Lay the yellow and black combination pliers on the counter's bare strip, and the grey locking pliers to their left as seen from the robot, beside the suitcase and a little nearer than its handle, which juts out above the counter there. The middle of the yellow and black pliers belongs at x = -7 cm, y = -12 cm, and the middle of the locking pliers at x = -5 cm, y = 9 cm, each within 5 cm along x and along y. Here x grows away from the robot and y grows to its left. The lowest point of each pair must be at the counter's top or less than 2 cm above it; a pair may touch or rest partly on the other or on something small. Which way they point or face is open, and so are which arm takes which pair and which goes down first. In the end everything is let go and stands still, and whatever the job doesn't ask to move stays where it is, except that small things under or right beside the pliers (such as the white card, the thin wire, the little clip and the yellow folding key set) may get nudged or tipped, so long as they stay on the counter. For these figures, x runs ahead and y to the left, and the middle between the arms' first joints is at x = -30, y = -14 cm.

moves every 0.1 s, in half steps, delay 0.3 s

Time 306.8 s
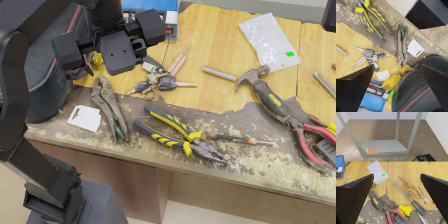C561 R583608353519564574597500475087 L475640352499600501406500465087

done
